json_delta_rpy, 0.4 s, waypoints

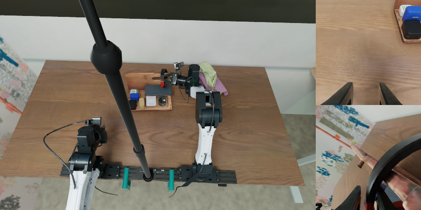R 503 -57 175, 28 95 -13, 53 -26 -80, 15. L 193 252 146, 83 1 -56, 1 -100 0, 26. Camera -152 -36 1001, 49 0 -87, 3 -100 1

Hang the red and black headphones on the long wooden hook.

{"right": {"position": {"x": -0.7, "y": -2.9, "z": 3.6}, "rotation": {"roll": 0.1, "pitch": -0.4, "yaw": 0.0}, "grip": 0.36}, "left": {"rotation": {"roll": -0.1, "pitch": 0.1, "yaw": 0.1}}}
